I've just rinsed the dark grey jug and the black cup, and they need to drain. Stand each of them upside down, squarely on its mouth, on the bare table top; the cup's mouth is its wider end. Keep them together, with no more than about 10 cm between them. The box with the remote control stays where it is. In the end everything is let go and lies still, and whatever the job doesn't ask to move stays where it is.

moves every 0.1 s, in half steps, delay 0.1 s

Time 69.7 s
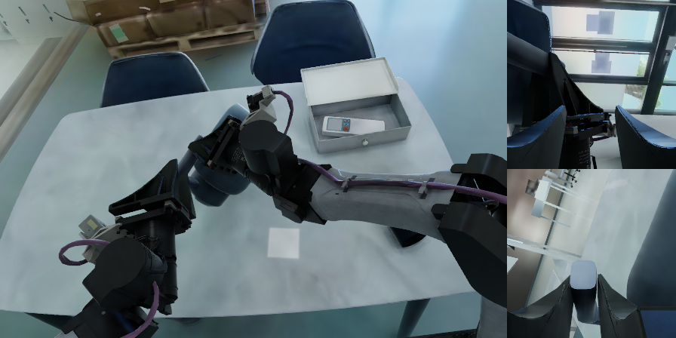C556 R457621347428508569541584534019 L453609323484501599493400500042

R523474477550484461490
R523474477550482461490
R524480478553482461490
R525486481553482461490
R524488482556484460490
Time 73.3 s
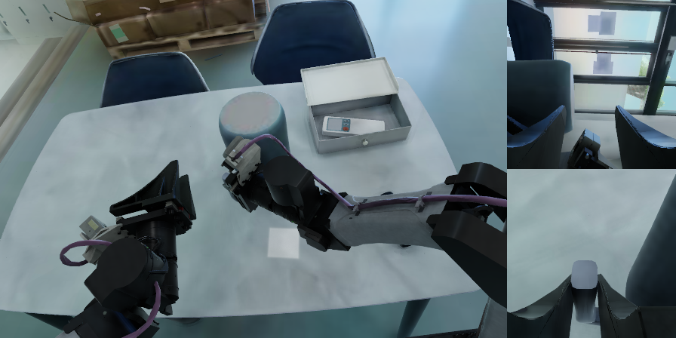C556 R467643339419519556556495583019 L453609323484501599494400500041

R506538492506502502490
R506552492
R503552495
R502540497
R501522498
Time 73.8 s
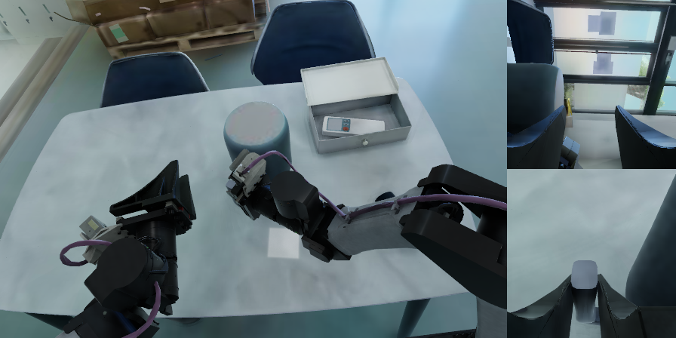C556 R468650338419516557557494582019 L453609323484501599494400500041

R500514500
R500514500
R501518498
R502520497
R502524497
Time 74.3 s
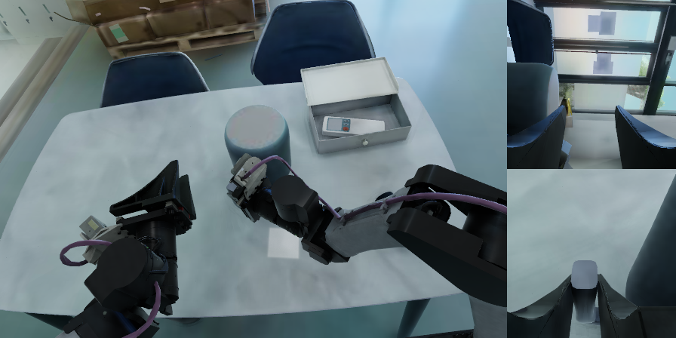C556 R468652338419514557557493582019 L453609323484501599494400500041

R502528497
R503532495
R503532495
R504530493493502496490
R504530493492500497490
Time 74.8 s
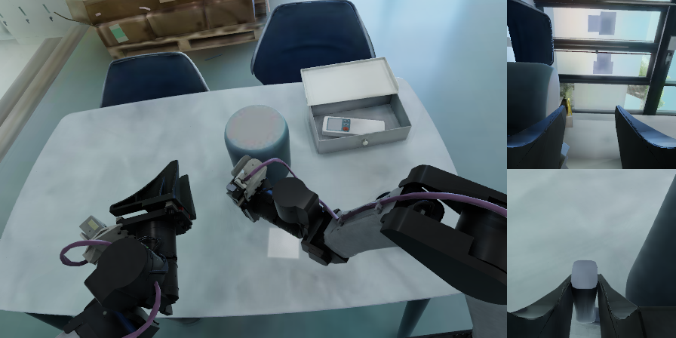C556 R467652338419512557557491582019 L453609323484501599494400500041

R504528493492500497490
R504530493492500497490
R504530493491500496490
R504528493491500496490
R504528493491500496490
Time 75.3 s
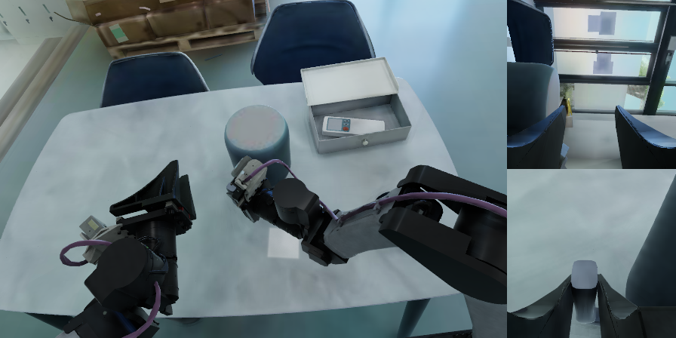C556 R467652338419511558557491582019 L453609323484501599494400500041

R504526493492500497519
R504526493492500497519
R504526493492500497516
R504532493489500495500
R504530493491500496500
R503524495489500498500
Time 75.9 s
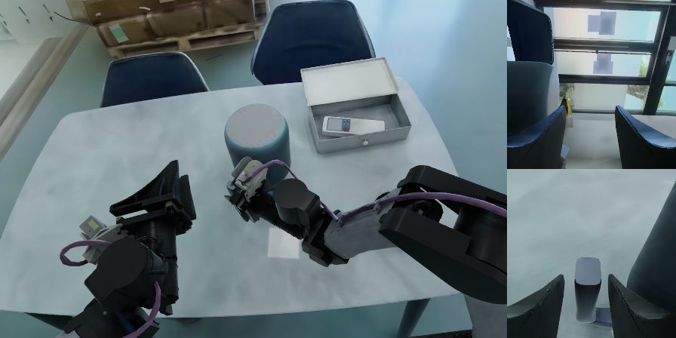C556 R468653338419511558557490582037 L453609323484501599494400500041

R501518496493500500500
R499508497
R499504497
R524496482
R548490465
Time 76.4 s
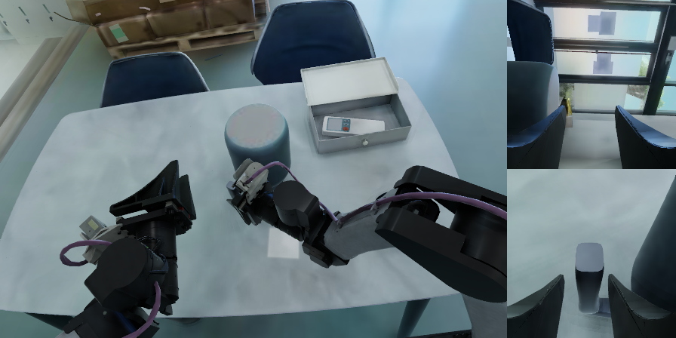C556 R469656337419515557557493582037 L453609323484501599494400500041

R539480471
R535438473507500507500
R540420469508500510500
R546424468506500509500
R554432476496504499500
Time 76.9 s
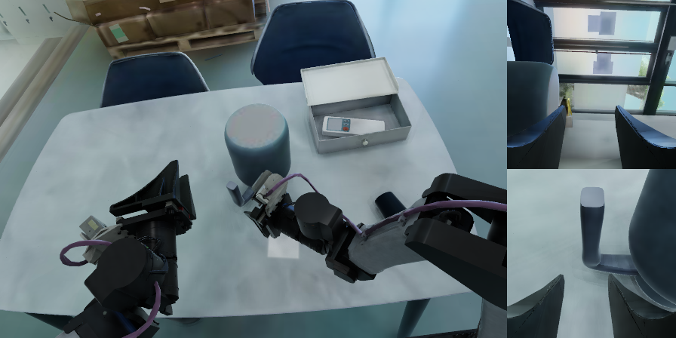C556 R479656329420518557557493582037 L453609323484501599494400500041

R566444484482508491500
R548442496489508498500
R544436510488512499500
R553464514478514490500
R560456521475516488500
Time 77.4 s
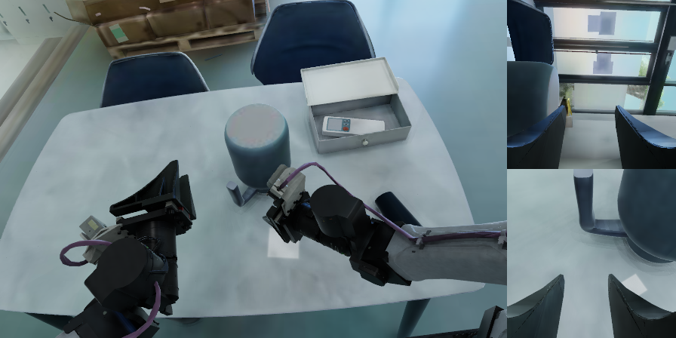C556 R491654323425538555559498581037 L453609323484501599494400500041

R549426528479516496500
R543420529479514496540
R543428526477514494540
R543436526477512494532
R542440523477512494510
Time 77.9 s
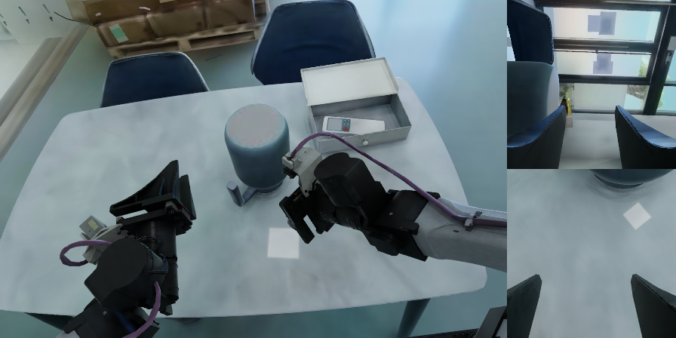C556 R507655324443566549569505572079 L453609323484501599494400500041

R542444523477512494506
R542448523477512494500
R544458524477512492500
R547470524473510489500
R547478524473510487500
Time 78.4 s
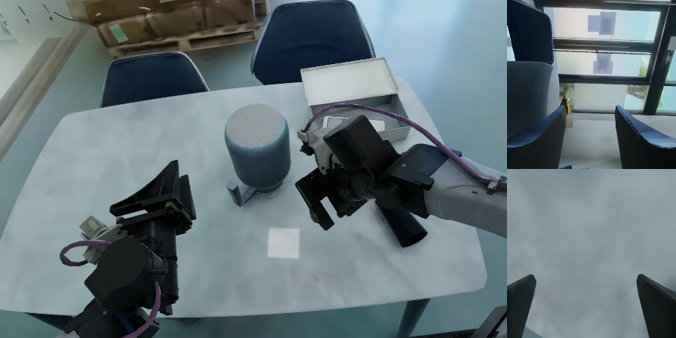C556 R520653325460584536578511562086 L453609323484501599494400500041

R547480524473510487500
R548482525474508485500
R550486526476508486500
R552490527476508486500
R553494526474508485500
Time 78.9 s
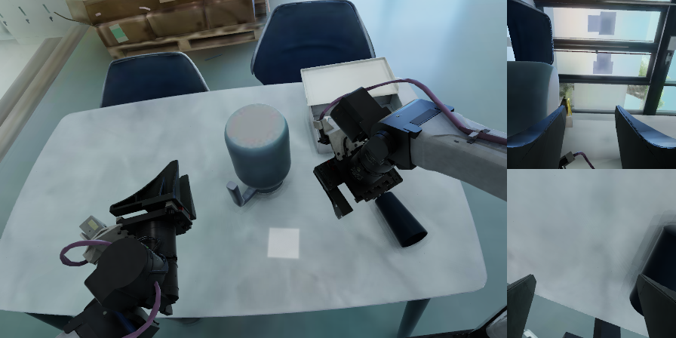C556 R534655325479597513586512549086 L453609323484501599494400500041

R554498527474508485500
R556502528475508483500
R559506527476506482500
R557508526478506483500
R543502526486502488500
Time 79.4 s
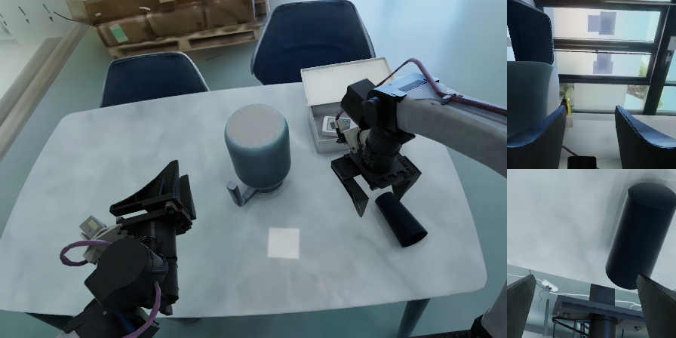C556 R546659325494599488592510538086 L453609323484501599494400500041

R535500526491502489500
R532498524494502491500
R532500524493502493500
R532500521494502494500
R522496522498500496500
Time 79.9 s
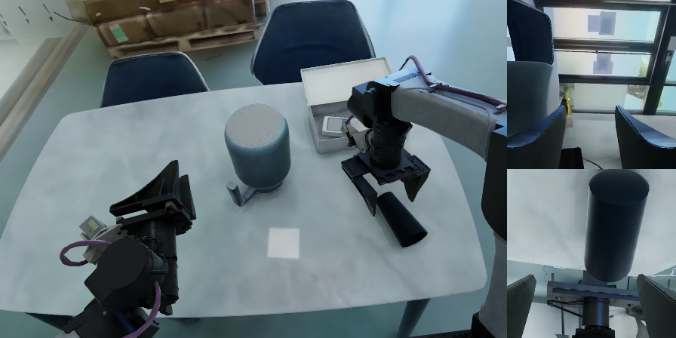C556 R553662326503597475594506533086 L453609323484501599494400500041

R518494519499498497500
R518496519499498497500
R521498519498500496500
R522498517496500495500
R518496519
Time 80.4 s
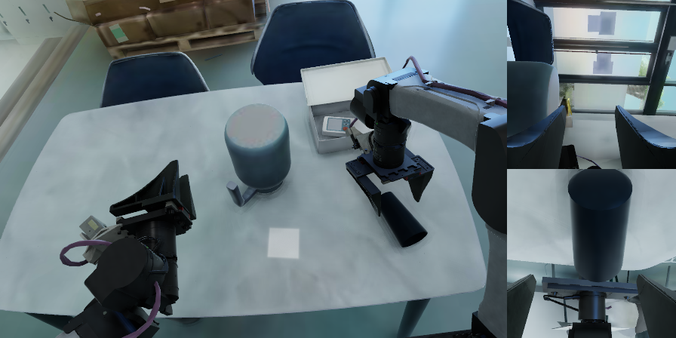C556 R556663326507595469595503531086 L453609323484501599494400500041

R513494521
R509490518
R508490517
R505490518
R505490518
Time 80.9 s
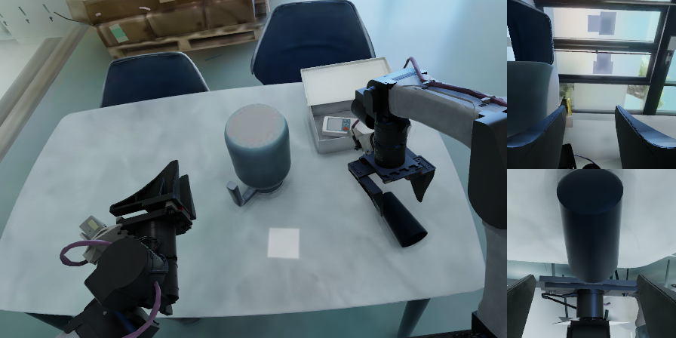C556 R558664326508594468595502531086 L453609323484501599494400500041

R506492513
R503494507
R501498503
R501498503
hold
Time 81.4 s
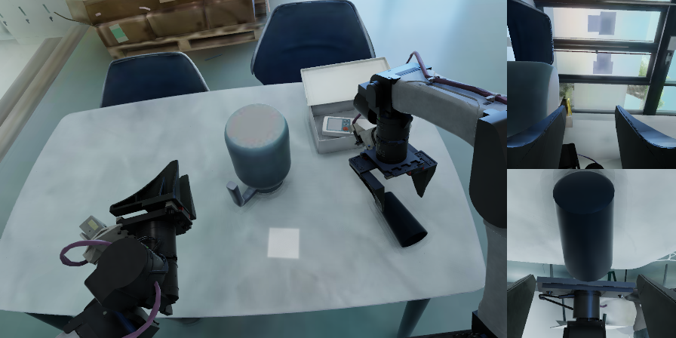C556 R558663328507595470595503532086 L453609323484501599494400500041

hold
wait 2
R501524491
R504544483500498500500
R506544477
R506540473494498498500
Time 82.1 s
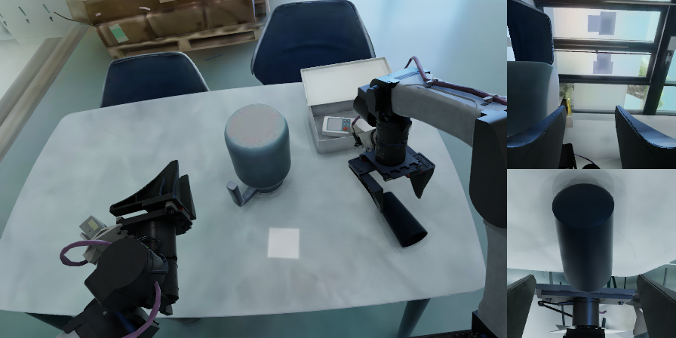C556 R558666328507595471595503532086 L453609323484501599494400500041

R503540481
R502532482
R503532481
R504534483
R503536481
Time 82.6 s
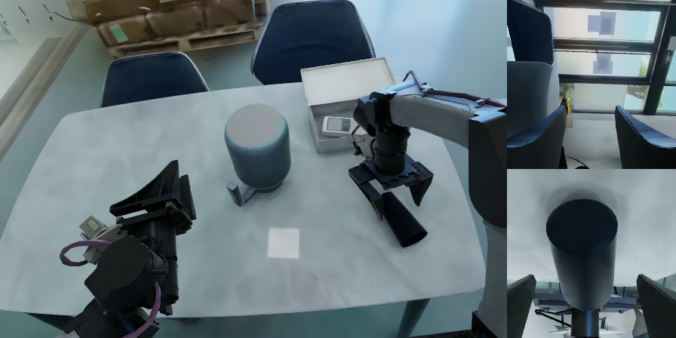C556 R559672327507595471595503532086 L453609323484501599494400500041

R503532481
R503528481
R502528482
R503528481
R503530481
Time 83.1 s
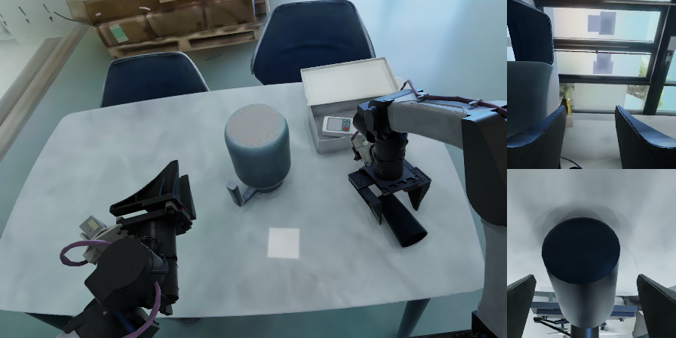C556 R559676326507595471595503533086 L453609323484501599494400500041

R502524482
R504516483
R503512485
R503512485
R503512485
R503512485
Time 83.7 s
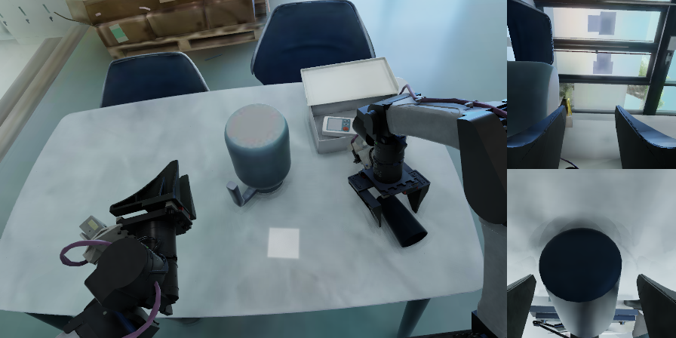C556 R559678326507595470595503533086 L453609323484501599494400500041

R502508487
R500504493
hold
hold
hold
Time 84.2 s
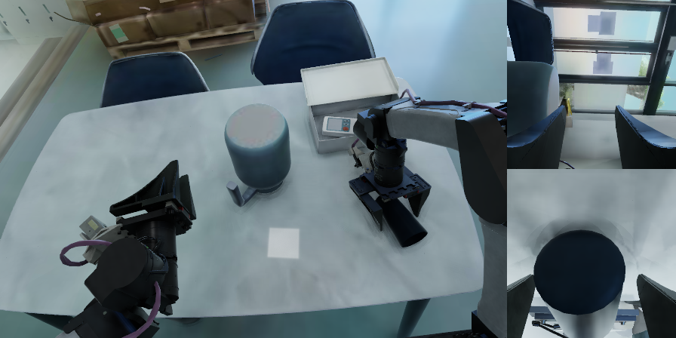C556 R560679324508595469595503533086 L453609323484501599494400500041

R500500500500500500460
R500500500500500500460
R500500500500500500460
R500498500500500500460
R500498500500500500460
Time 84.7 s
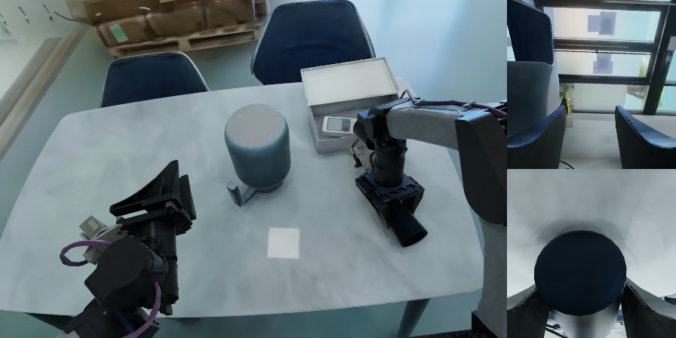C556 R560679324508595469595503533055 L453609323484501599494400500041

R500500500500500500460
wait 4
R497476501
R497454501502500501490
R478436507517500507490
R458424523536498514490
R439416527550498519490
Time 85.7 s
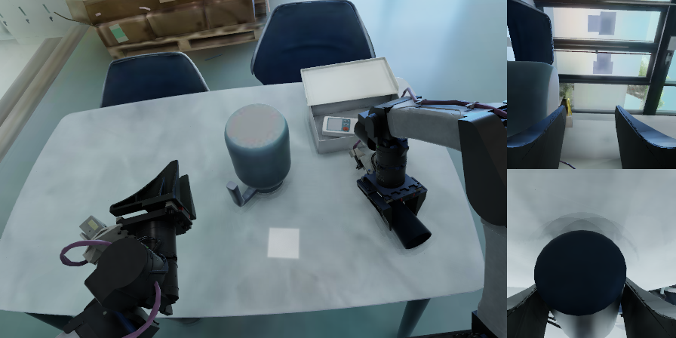C556 R560676323508595469594503533055 L453609323484501599494400500041

R430424515549500521490
R430442504544502520490
R431454502543504522490
R432458500543506522490
R432460500543506522490
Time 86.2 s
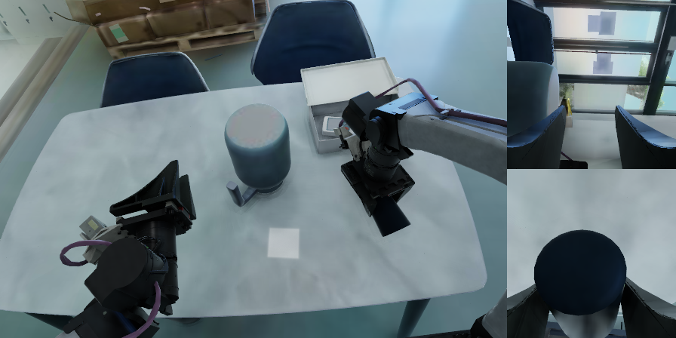C556 R547665327497600503592502538055 L453609323484501599494400500041

R435462500543506522490
R437464501542506521490
R441464502543506519490
R442466504543506519490
R445466504544506520490
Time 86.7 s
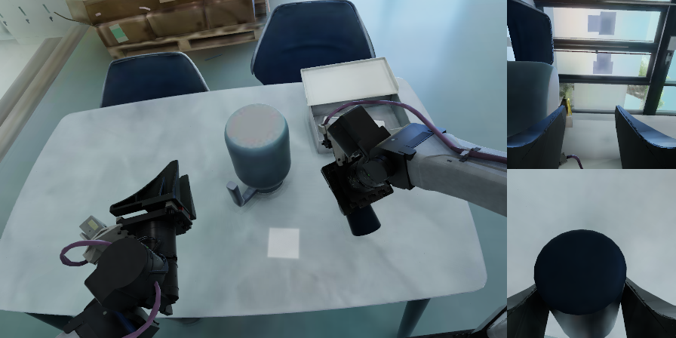C556 R532661328482593533591503541055 L453609323484501599494400500041

R446468505544508520490
R447470503544508520490
R448472506544508517490
R451474505544508517490
R451474508545508518490
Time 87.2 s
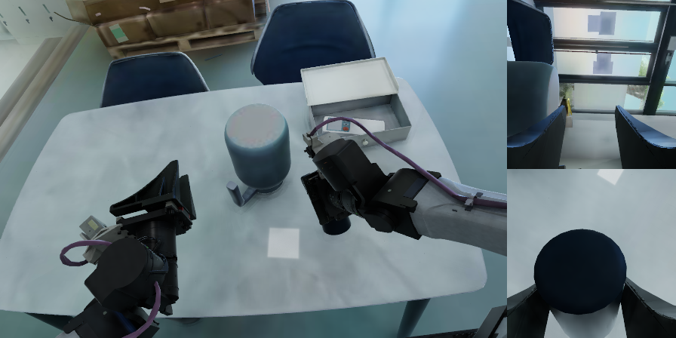C556 R518658330469574559590502544055 L453609323484501599494400500041

R452476507545508518490
R454476508544508517490
R457488507542508516490
R459504507542508513490
R466520504536508507490
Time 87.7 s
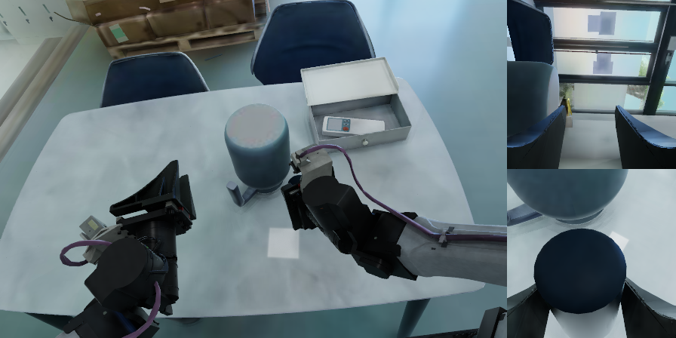C556 R504653332458544580589504545055 L453609323484501599494400500041

R472528503534508503490
R486534503523506498490
R499538502513506494490
R503532502506504494490
R499518502506502499490
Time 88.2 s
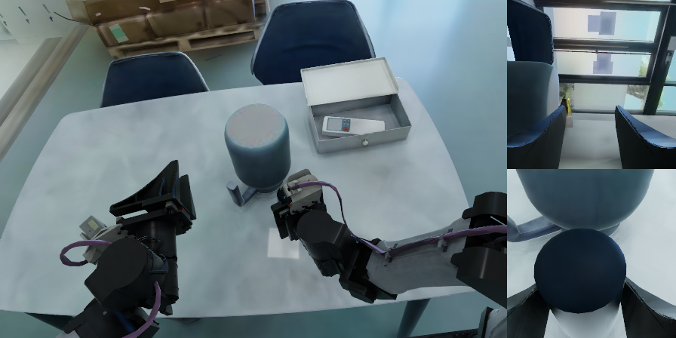C556 R499660332458527587590500543055 L453609323484501599494400500041

R497514498
R497512498
R498514496
R497508498
R497508498
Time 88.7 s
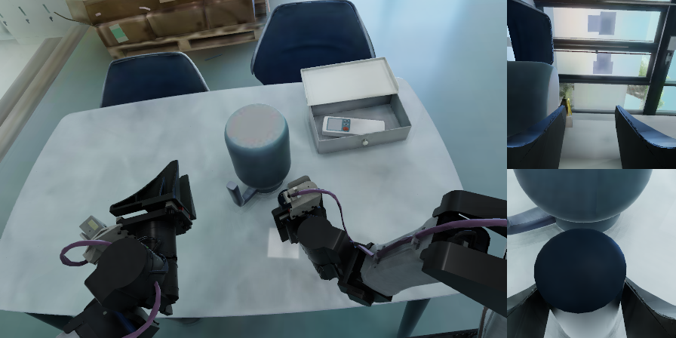C556 R499664333459526587590498543055 L453609323484501599494400500041

R496508499
R497506498
R497502498
R498502496
R498502496
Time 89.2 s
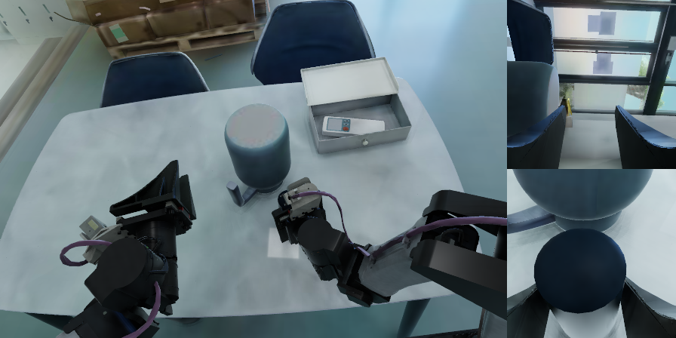C556 R499665333459525588590499543055 L453609323484501599494400500041

R498502496
R498502496
R498502496
R498502496
R498502499
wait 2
R500502500498500499533
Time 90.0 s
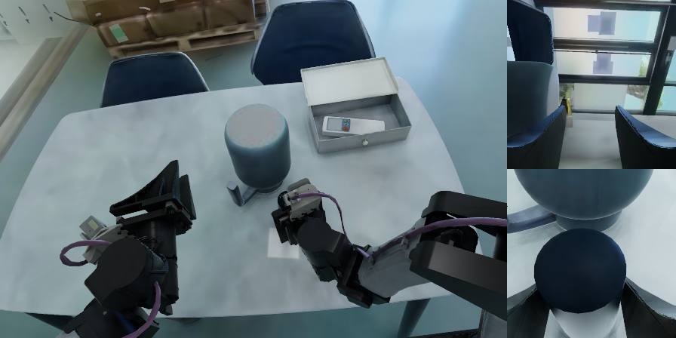C556 R498665332459525588590499543055 L453609323484501599494400500041

R500502500498500499533
R498502499500500500527
hold
hold
R499494502
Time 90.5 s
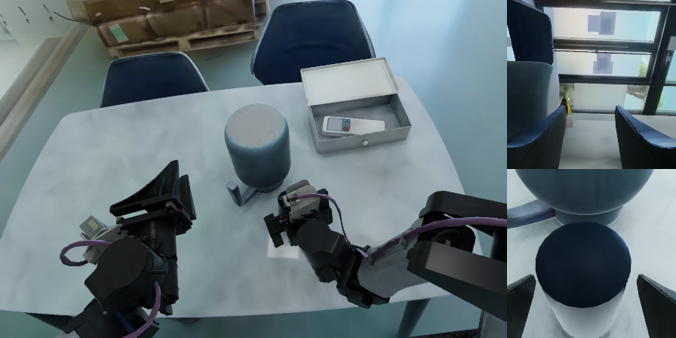C556 R498666332459526588590498543086 L453609323484501599494400500041

R499494502
R499494502
R499494502
R510488478
R521484454
R531466436
R533448436501504506500
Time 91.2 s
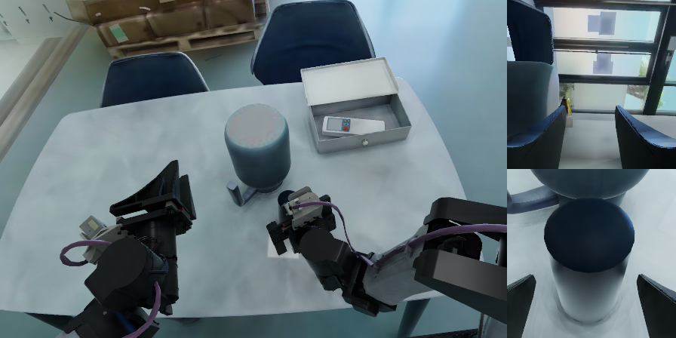C556 R500666327458527587589496545086 L453609323484501599494400500041

R527454456501506506500
R528438458502508508500
R533424450501508506500
R529398452502506508500
R522384467503508514500
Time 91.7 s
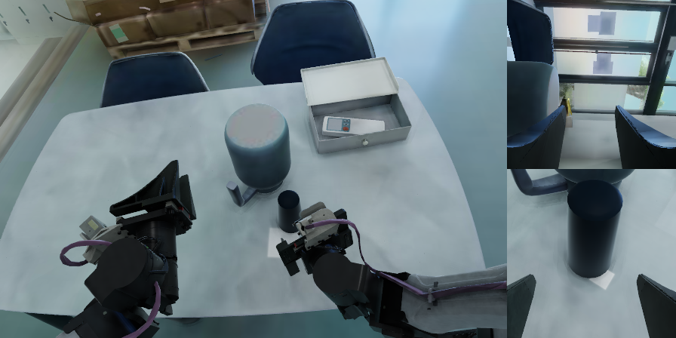C556 R505656314457528586589494546086 L453609323484501599494400500041

R515400481503508514500
R501402488503508517500
R496428495503506514500
R494452501503506514500
R495468504502504511500
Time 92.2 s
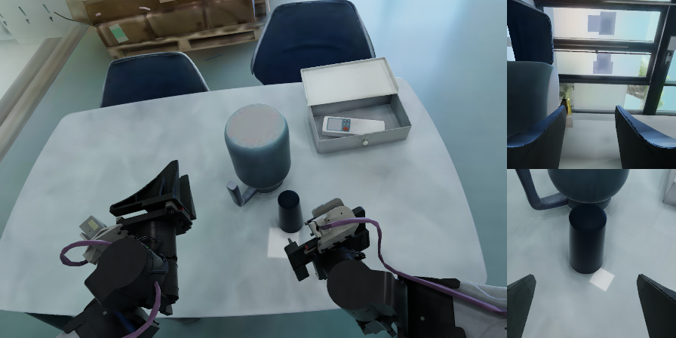C556 R509642309458527587589494544086 L453609323484501599494400500041

R495474504502504508500
R495474504502504508500
R495474504502504508500
R493478503500502507500
R496484502
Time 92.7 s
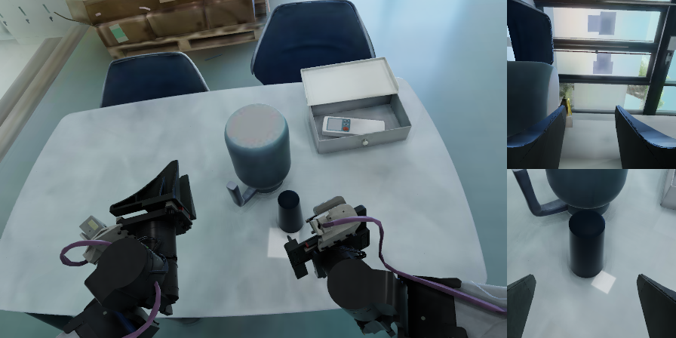C556 R509640310459525588590496543086 L453609323484501599494400500041

R497492501
hold
hold
hold
hold
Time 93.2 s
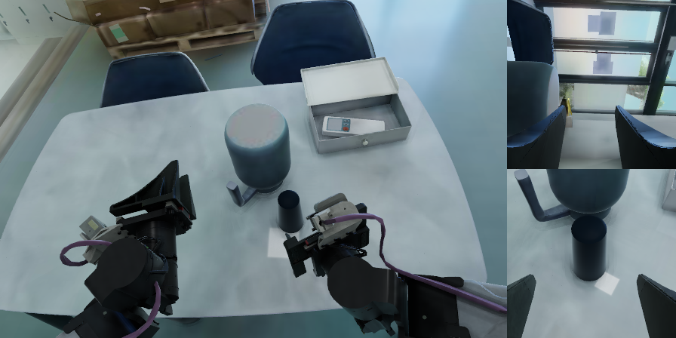C556 R508639310459525588590498543086 L453609323484501599494400500041

hold
hold
hold
hold
hold
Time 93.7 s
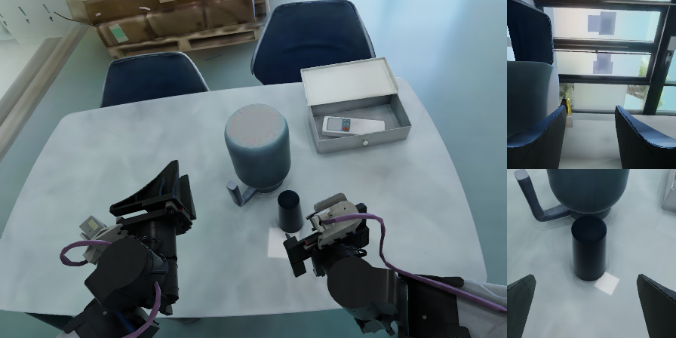C556 R508639310459525588590498543086 L453609323484501599494400500041

hold
hold
hold
hold
hold
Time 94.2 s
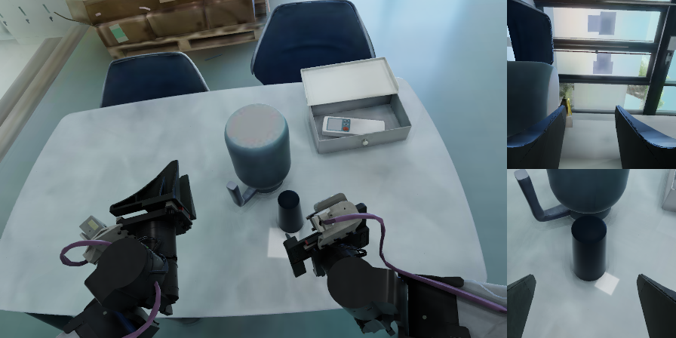C556 R508639310459525588590498543086 L453609323484501599494400500041

done
